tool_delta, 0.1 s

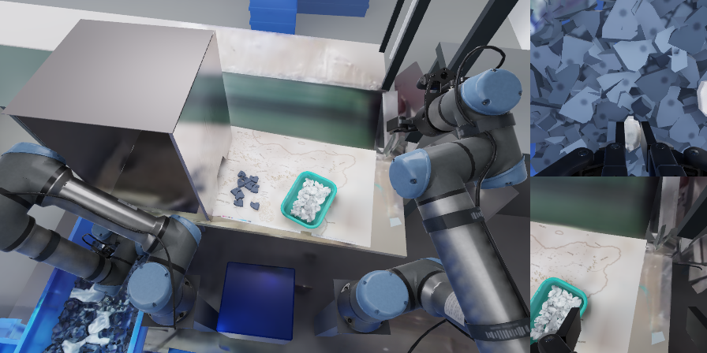R 379 602 511, 3 88 48, 100 -1 -4, 88. L -553 1243 373, 0 100 0, -80 0 60, 15. Camera 1035, 0 85 52, 100 0 0

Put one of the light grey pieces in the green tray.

L500499488500500500485
